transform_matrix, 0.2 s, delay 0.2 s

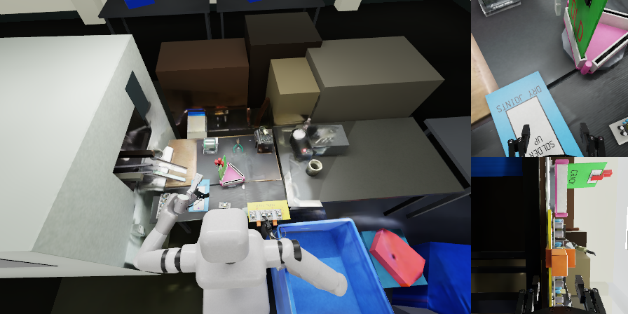R 241 -216 11, 96 27 -1, 1 0 100, 49. L 422 168 92, 57 -30 -77, -47 -88 0, 69. Camera -110 -30 1330, 53 -2 -85, -6 -100 -2
right matrix: -0.265 0.007 0.964 0.241 0.964 0.004 0.265 -0.216 -0.002 1.000 -0.008 0.011; gripper: 0.049
left matrix: 0.677 -0.469 0.568 0.422 -0.360 -0.883 -0.300 0.168 0.642 -0.001 -0.766 0.092; gripper: 0.069

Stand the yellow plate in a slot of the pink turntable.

right matrix: -0.265 -0.001 0.964 0.253 0.964 0.001 0.265 -0.211 -0.001 1.000 0.001 0.013; gripper: 0.046
left matrix: 0.676 -0.469 0.568 0.422 -0.360 -0.883 -0.301 0.168 0.642 -0.001 -0.766 0.092; gripper: 0.070
